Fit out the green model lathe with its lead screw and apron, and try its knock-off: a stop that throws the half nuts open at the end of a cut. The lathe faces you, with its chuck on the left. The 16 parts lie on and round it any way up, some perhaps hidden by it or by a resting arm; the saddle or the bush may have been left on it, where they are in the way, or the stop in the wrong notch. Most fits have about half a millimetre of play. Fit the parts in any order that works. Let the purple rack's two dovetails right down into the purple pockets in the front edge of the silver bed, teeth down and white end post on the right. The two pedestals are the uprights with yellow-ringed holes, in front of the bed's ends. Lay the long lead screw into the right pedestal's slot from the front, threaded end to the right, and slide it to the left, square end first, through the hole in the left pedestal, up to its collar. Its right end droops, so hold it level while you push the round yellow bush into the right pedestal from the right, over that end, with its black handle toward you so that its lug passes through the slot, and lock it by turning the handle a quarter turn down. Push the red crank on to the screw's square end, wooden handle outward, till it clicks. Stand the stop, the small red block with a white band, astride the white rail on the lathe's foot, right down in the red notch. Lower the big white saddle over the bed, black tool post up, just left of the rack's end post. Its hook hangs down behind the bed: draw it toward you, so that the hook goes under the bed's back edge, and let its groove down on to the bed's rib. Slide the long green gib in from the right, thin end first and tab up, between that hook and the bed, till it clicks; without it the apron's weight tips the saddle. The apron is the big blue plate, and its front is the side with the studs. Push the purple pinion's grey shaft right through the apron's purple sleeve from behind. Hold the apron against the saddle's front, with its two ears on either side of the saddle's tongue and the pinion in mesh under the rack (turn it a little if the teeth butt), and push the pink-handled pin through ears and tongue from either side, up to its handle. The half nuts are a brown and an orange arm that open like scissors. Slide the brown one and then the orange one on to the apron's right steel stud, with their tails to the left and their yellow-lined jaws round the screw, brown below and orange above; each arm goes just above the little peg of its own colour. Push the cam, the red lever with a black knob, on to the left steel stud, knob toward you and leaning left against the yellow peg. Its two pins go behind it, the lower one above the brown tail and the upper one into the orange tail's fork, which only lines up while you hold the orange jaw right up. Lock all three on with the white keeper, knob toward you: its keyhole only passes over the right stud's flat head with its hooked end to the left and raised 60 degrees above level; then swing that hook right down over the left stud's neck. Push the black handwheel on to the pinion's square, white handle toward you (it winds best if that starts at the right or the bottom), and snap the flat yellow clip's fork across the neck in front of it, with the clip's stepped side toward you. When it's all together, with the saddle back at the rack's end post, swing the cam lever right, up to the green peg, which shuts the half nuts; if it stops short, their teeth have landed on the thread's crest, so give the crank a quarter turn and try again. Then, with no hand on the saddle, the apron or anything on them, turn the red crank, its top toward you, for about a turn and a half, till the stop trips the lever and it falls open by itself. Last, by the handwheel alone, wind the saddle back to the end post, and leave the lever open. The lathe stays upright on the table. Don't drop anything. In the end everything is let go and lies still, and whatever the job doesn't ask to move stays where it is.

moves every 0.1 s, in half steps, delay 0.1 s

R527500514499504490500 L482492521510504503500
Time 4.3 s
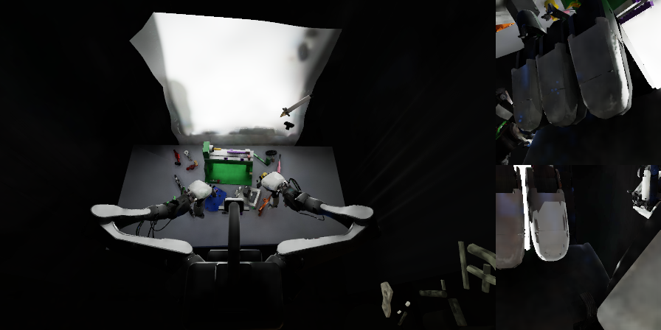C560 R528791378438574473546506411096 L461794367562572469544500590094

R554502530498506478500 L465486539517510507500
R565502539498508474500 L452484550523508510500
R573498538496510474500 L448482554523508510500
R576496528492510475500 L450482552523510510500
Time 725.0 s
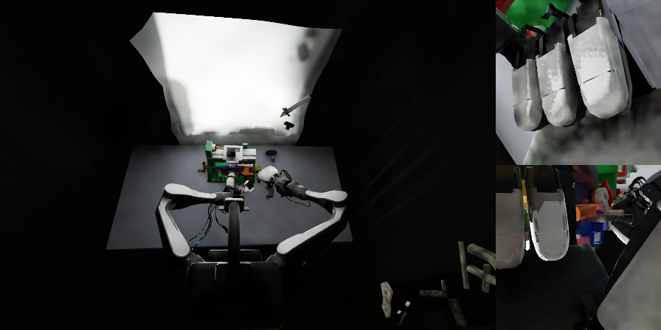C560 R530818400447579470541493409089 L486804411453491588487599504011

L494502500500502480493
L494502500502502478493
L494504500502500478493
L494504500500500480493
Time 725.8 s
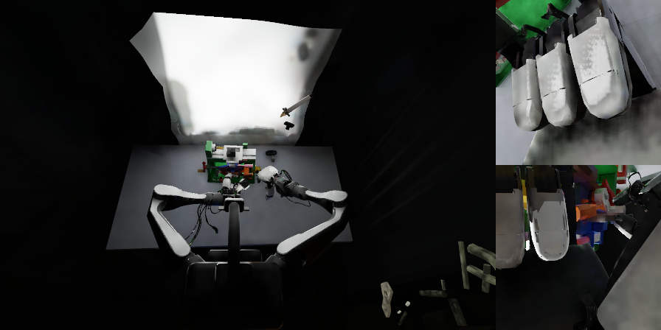C560 R530818400447579470541493409089 L485806412453504588514599503010

hold
hold
hold
L498500500501500492493
L498502500499500484493
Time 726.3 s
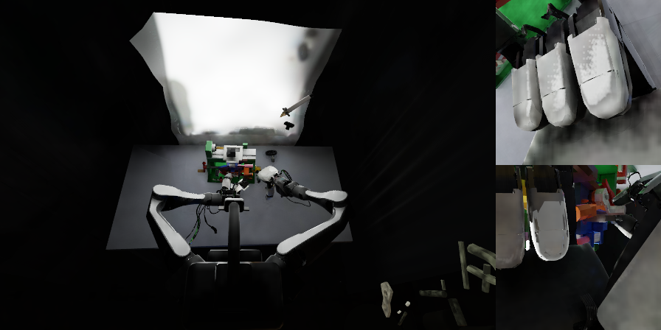C560 R530818400447579470541493409089 L485806411453504588516599504010

L496504500500500480493
L496504500499500482493
L498504500499502484493
L498504498499500482493
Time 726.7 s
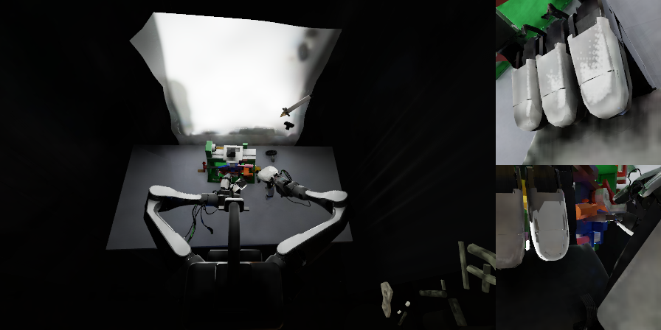C560 R530818400447579470541493409089 L484807411454511588528596503010

L498502498499500488493
hold
hold
hold
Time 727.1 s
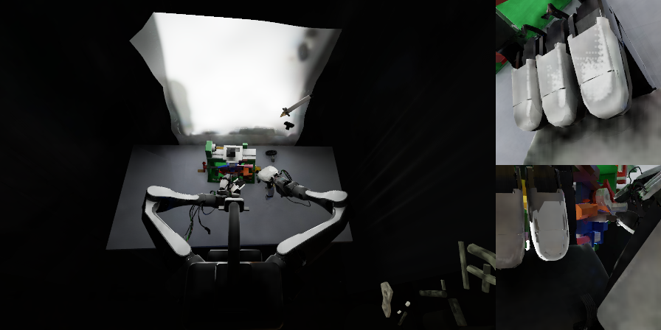C560 R530818400447579470541493409089 L483807411454513588533594503010

hold
L502502500500500500524
L502500500500500500524
L502500500500500500515
L500500500500500500511
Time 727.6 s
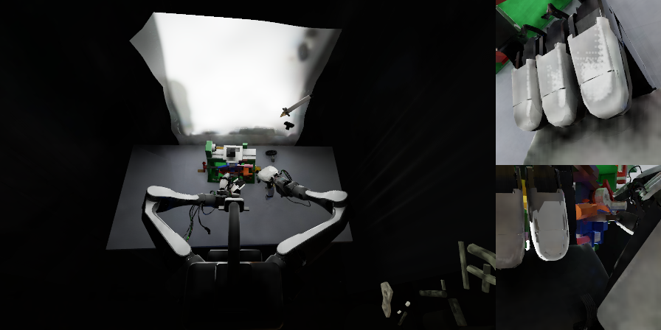C560 R530818400447579470541493409089 L483807411454513588533594503021

L500500500500500500508
L500500500500500500506
L500500500500500500505
hold
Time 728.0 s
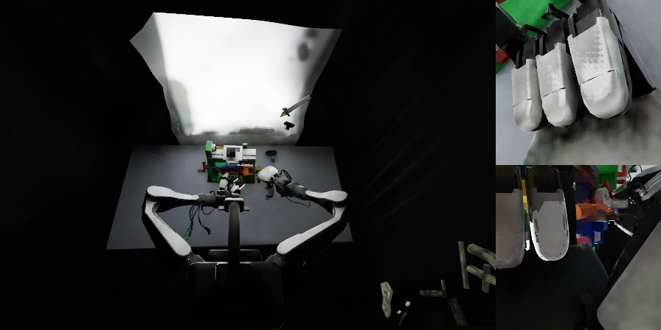C560 R530818400447579470541493409089 L483807411454513588533594503024

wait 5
L499500488
L500500478
L502500468
L501500464
L502490450498502498500
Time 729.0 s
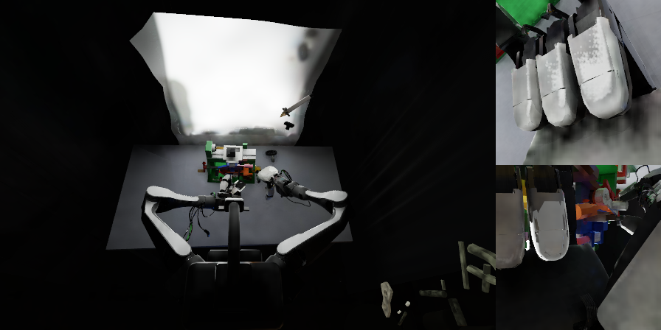C560 R530818400447579470541493409089 L484806407454513588534594503024

L505480440499502492500
L517482441494504479500
L524490446489506467500
L526494456487506463495
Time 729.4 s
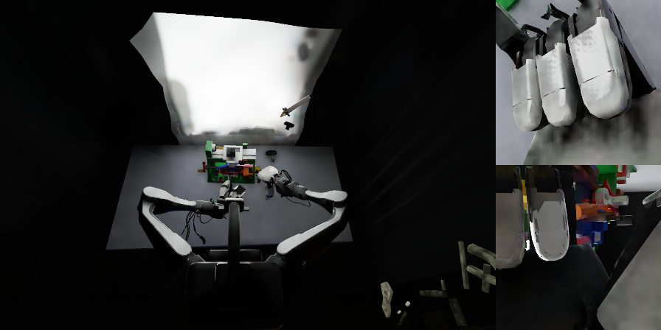C560 R530818400447579470541493409089 L487803396458523588546589500024

L521496462485508465495
L516494469485508465491
L512494477485508465493
L509492489485510465489
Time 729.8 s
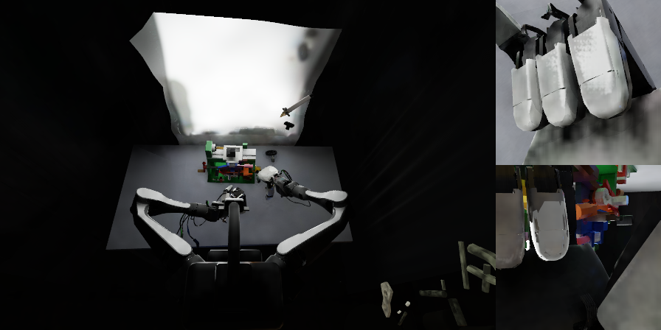C560 R530818400447579470541493409089 L491802390470541586567573488020

L504492498485510465492
L499488510487508465492
L494486520489506465495
L492482531491508465491
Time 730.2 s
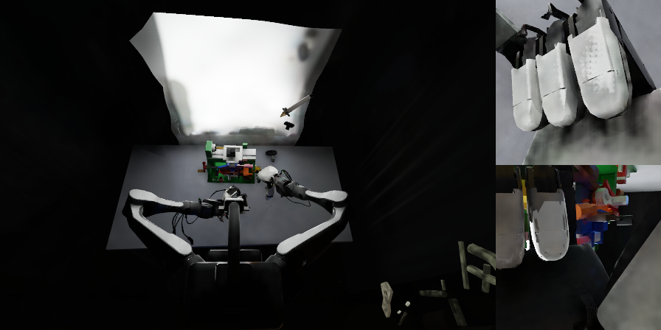C560 R530818400447579470541493409089 L494800390490555583582552476009

L489480539491510463493
L484478549493512465500
L482478555491510465500
L479478563493514465500
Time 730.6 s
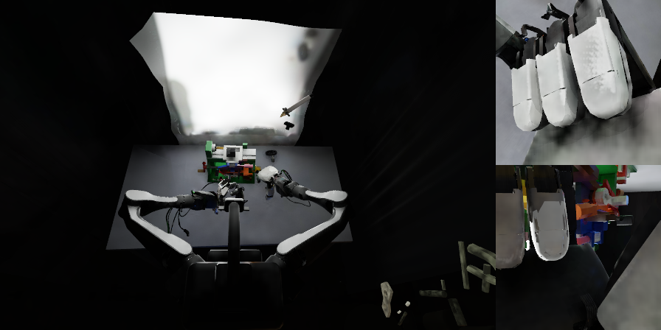C560 R530818400447579470541493409089 L493795397511561578590527466000

L479482563493516467500
L485490543496510480500
L487506535495510488500
L494516530493512487500
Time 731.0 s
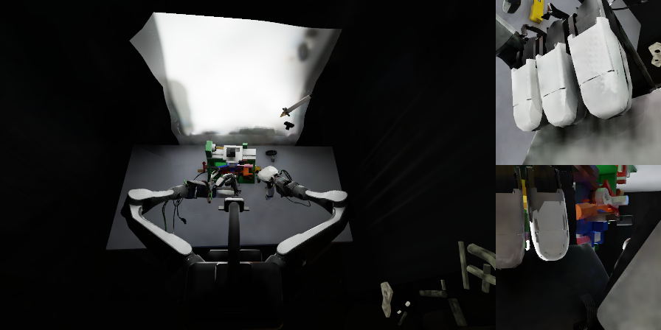C560 R530818400447579470541493409089 L490793405528562573590510457000

L494514528495510490500
L496520522
L501520512
L504522506
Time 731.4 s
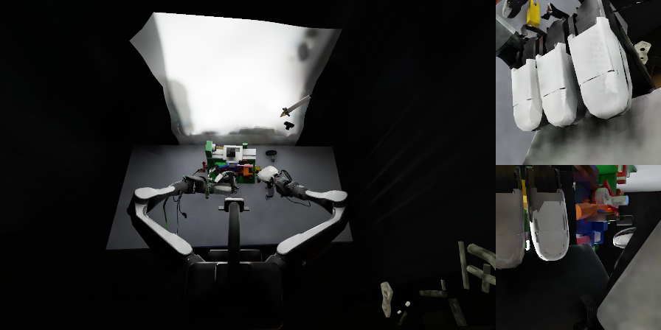C560 R530818400447579470541493409089 L489796409534563570588506453000

L504518504
L502518506
L502516506
L502516506
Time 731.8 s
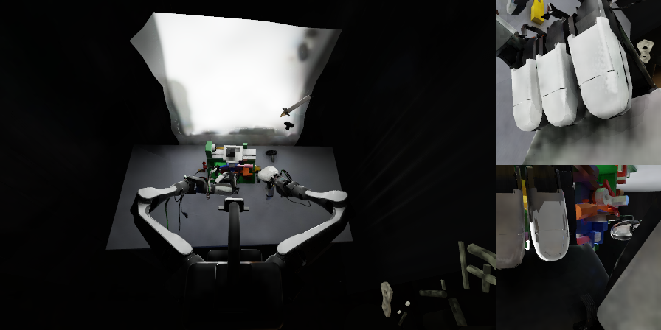C560 R530818400447579470541493409089 L490799410534563570588506453000

L500510504
L500506502
hold
hold
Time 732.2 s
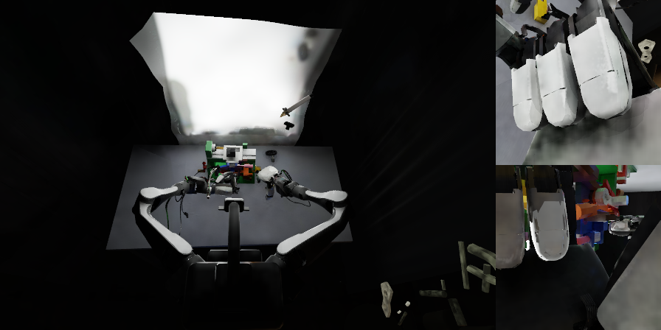C560 R530818400447579470541493409089 L490800411534563570588506453000

L498512500
L496520500500498500500
L496522498
L500520500
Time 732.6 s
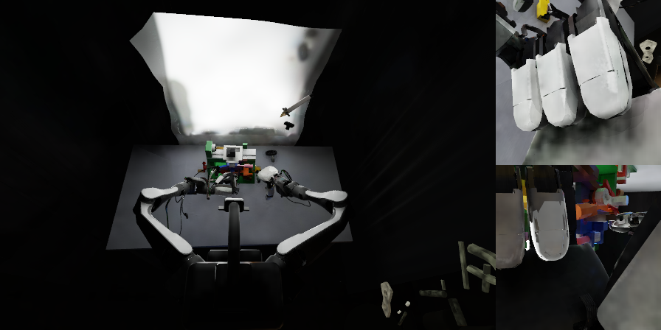C560 R530818400447579470541493409089 L489803411533562571588506453000

L500518504
L500514506
L500512506
L502512504
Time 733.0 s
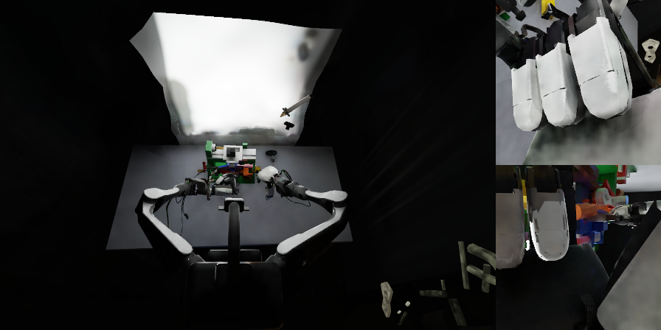C560 R530818400447579470541493409089 L489805412534562571588506453000

L500514504
L500512500
L500508500
L500506498
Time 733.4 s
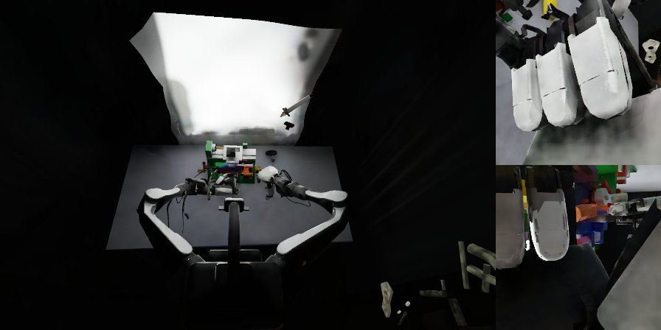C560 R530818400447579470541493409089 L490806412534562571588505453000

L500506500
L500506500
L500506500
L498504500
L498504500
L498504500
L500504500
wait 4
R512488495513492493500 L498488494
R527474490525486488500 L499472490
R529466486529484488496 L496450474
R529468484527484486500 L495428461
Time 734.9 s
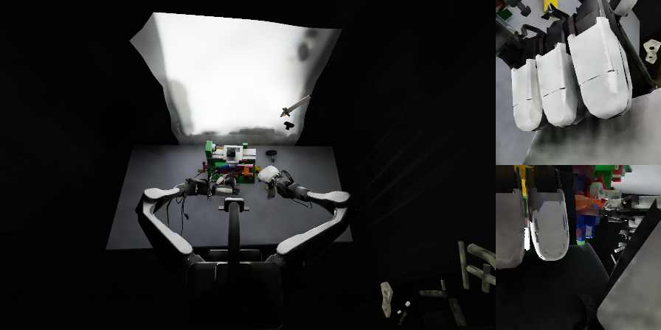C560 R533814399455586478548503412089 L489805410531564570589507454000

R517476489517488491500 L496436470504502494500
R513476489517488491490 L492456477518508495500
R517472491523484486490 L487474481530514498500
R517470489525480484485 L487486481532516499514
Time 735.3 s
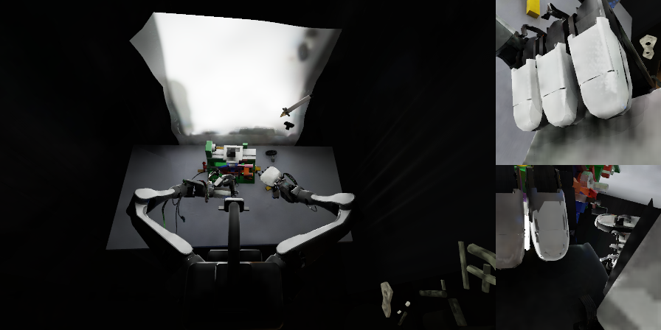C560 R537809398465593487558511419083 L488797405535556575587512451000

R517470493523480484489 L491490481532518497509
R516476499523480482484 L491490485534516497517
R516478503523478482489 L491490485534518497516
R515482509523478482485 L491490485534518497524
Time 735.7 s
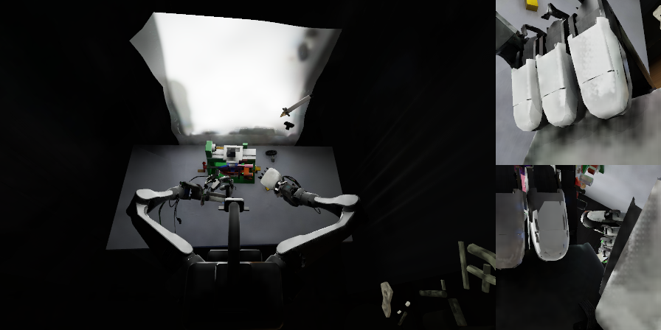C560 R539804398478598500572516432065 L486797401544537582580525446009

R517484517523480482489 L489488485534516497520
R516490527523480482485 L489488485534516499527
R513494533523478482489 L489488485534518499522
R517498541524480480484 L489488487534518497528
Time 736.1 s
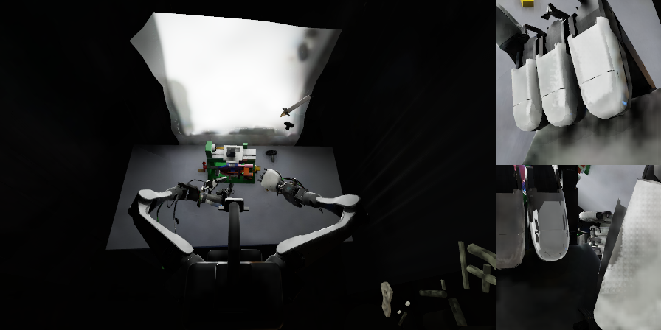C560 R542802402490599514584516447047 L484797398553518583574539445031

R515500545522480482489 L489488487534516497522
R514504555522480482489 L489490487534516497528
R517506564523482482493 L489488485534518497523
R517512570524480480500 L489488487534518497528
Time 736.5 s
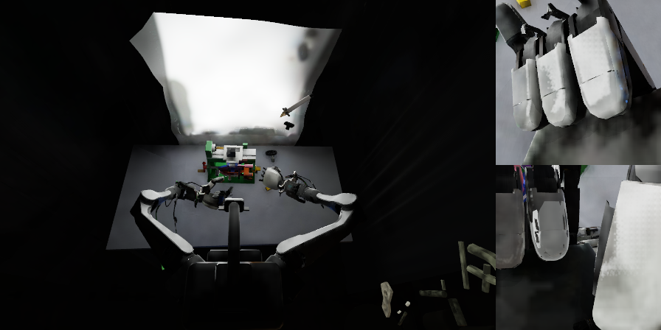C560 R544803411501596529592510463033 L482797395562498578567553448055

R516516573524480480500 L489488487534516497522
R514520577522480482500 L489488489534516497528
R514524577520480479500 L489486489534516497522
R510516555513488487500 L492486495522510498515
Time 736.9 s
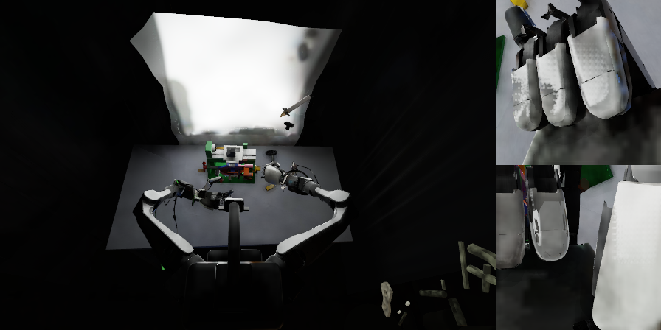C560 R547806424509590544598500480032 L479797391571480568561565455080

R506520555511488487500 L494486494520510498512
R505526563513482483500 L493484487528514496509
R504524554511488487500 L494484494522512496507
R504526548507490487500 L494486496518510495505
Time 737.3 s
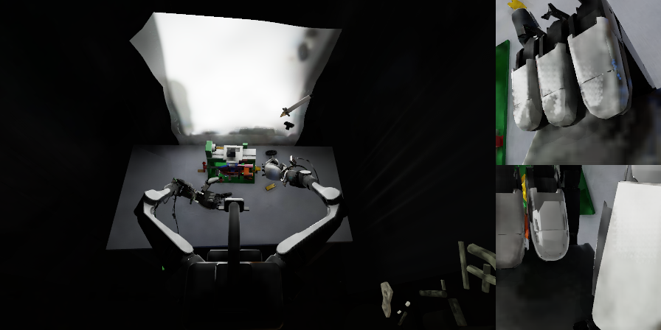C560 R548811435513585551599491489032 L478797390575472560558572461087

R503528542503488484500 L494484494520510496500
R501528540503488486500 L495486492518510497500
R501522536505492488500 L494484494516508497500
R500510522502496494500 L496484498510506495500
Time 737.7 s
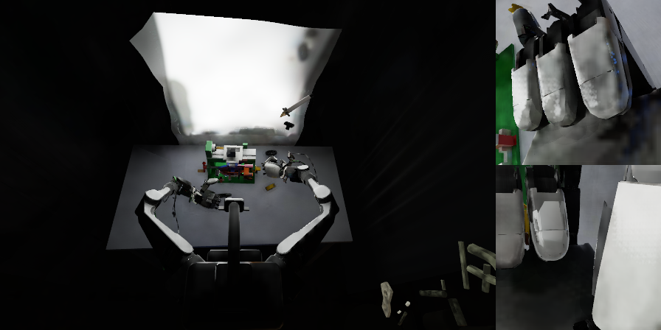C560 R548816441517582555598482497032 L477796388578466552556576466088

R499504508 L494486496518510495500
L491488491532514499500
L489486489534516499500
L489484493530514498500
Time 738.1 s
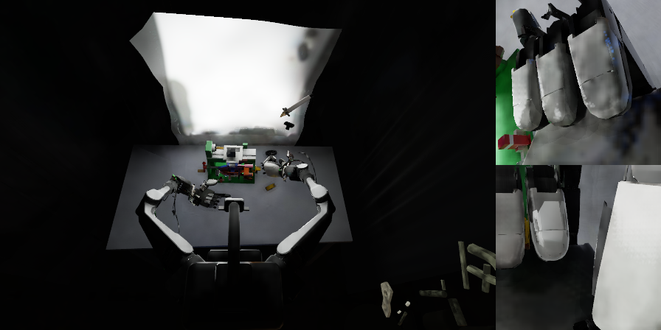C560 R548816442517582555598481497032 L476797386582458538553581475088

L490484495522510498500
L490484493522510496500
L491484489526512496500
L493484491524512498500
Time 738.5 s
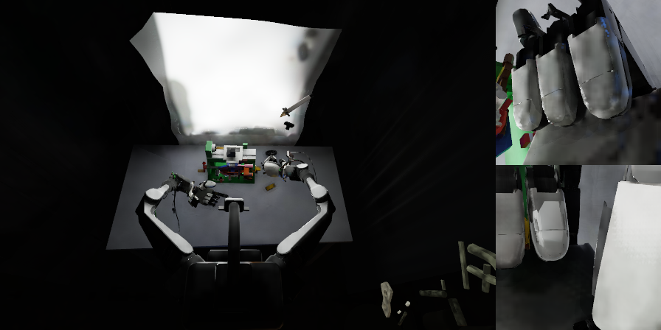C560 R548816442517582555598481497032 L474796384585453525551585485088

L494484498514506497500
L498484500504504496500
L500486498
L500486498
